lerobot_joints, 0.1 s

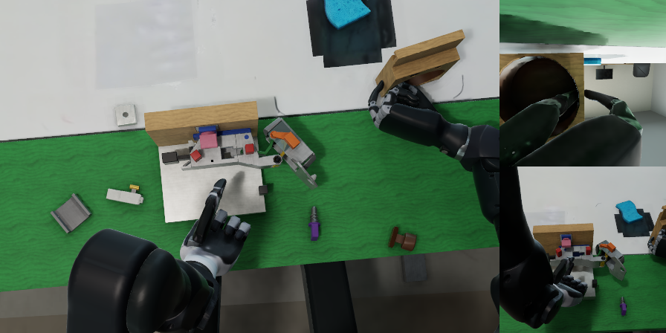R joints -48 -37 50 55 -112 9 -67, 591 -221 52, 94 24 -25, -25 97 1, 6, tips 7 101 170, 9 128 182, -6 94 121, -25 98 124, -43 98 120. L joints -124 12 -146 -38 99 -16 -34, 420 59 154, 96 -30 0, 1 3 -100, 21, tips 5 116 163, 5 163 167, 14 113 108, 34 116 106, 51 119 104. Camera 306 23 1218, 13 -1 -99, -5 -100 0
{"right_j1.pos": -48.2, "right_j2.pos": -36.9, "right_j3.pos": 50.3, "right_j4.pos": 54.8, "right_j5.pos": -112.0, "right_j6.pos": 9.3, "right_j7.pos": -67.1, "right_grip.pos": 6, "right_thumb_x.pos": 6.6, "right_thumb_y.pos": 101.3, "right_thumb_z.pos": 169.8, "right_index_x.pos": 8.7, "right_index_y.pos": 128.3, "right_index_z.pos": 182.5, "right_middle_x.pos": -6.4, "right_middle_y.pos": 94.3, "right_middle_z.pos": 120.6, "right_ring_x.pos": -24.6, "right_ring_y.pos": 97.7, "right_ring_z.pos": 123.7, "right_little_x.pos": -42.9, "right_little_y.pos": 98.4, "right_little_z.pos": 120.0, "left_j1.pos": -124.4, "left_j2.pos": 12.0, "left_j3.pos": -146.3, "left_j4.pos": -38.2, "left_j5.pos": 98.5, "left_j6.pos": -16.3, "left_j7.pos": -33.7, "left_grip.pos": 23, "left_thumb_x.pos": 4.7, "left_thumb_y.pos": 116.2, "left_thumb_z.pos": 162.8, "left_index_x.pos": 5.2, "left_index_y.pos": 162.8, "left_index_z.pos": 167.4, "left_middle_x.pos": 13.9, "left_middle_y.pos": 112.7, "left_middle_z.pos": 108.3, "left_ring_x.pos": 34.5, "left_ring_y.pos": 115.7, "left_ring_z.pos": 106.2, "left_little_x.pos": 51.2, "left_little_y.pos": 119.4, "left_little_z.pos": 104.3}

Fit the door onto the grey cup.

{"right_j1.pos": -48.4, "right_j2.pos": -35.7, "right_j3.pos": 50.3, "right_j4.pos": 57.6, "right_j5.pos": -112.2, "right_j6.pos": 10.4, "right_j7.pos": -68.6, "right_grip.pos": 0, "right_thumb_x.pos": 6.7, "right_thumb_y.pos": 101.3, "right_thumb_z.pos": 169.8, "right_index_x.pos": 8.7, "right_index_y.pos": 128.1, "right_index_z.pos": 182.4, "right_middle_x.pos": -6.4, "right_middle_y.pos": 94.3, "right_middle_z.pos": 120.6, "right_ring_x.pos": -24.6, "right_ring_y.pos": 97.7, "right_ring_z.pos": 123.7, "right_little_x.pos": -42.9, "right_little_y.pos": 98.4, "right_little_z.pos": 119.9, "left_j1.pos": -124.4, "left_j2.pos": 12.0, "left_j3.pos": -146.3, "left_j4.pos": -38.2, "left_j5.pos": 98.5, "left_j6.pos": -16.3, "left_j7.pos": -33.7, "left_grip.pos": 22, "left_thumb_x.pos": 4.7, "left_thumb_y.pos": 115.4, "left_thumb_z.pos": 163.1, "left_index_x.pos": 5.2, "left_index_y.pos": 163.6, "left_index_z.pos": 167.5, "left_middle_x.pos": 13.9, "left_middle_y.pos": 112.7, "left_middle_z.pos": 108.3, "left_ring_x.pos": 34.5, "left_ring_y.pos": 115.7, "left_ring_z.pos": 106.2, "left_little_x.pos": 51.2, "left_little_y.pos": 119.4, "left_little_z.pos": 104.3}
